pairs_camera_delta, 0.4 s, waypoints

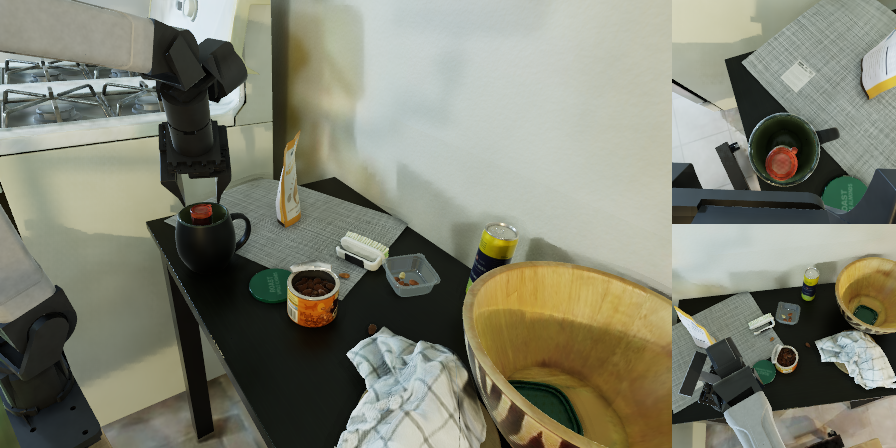R -217 -41 682, -18 47 87, 96 -9 25, 49. Camera 503, 6 -85 -52

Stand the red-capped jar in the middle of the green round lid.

position x=-15 y=+7 z=+42 rotation rx=-0.6 ry=+6.8 rz=+4.3 grip=-1
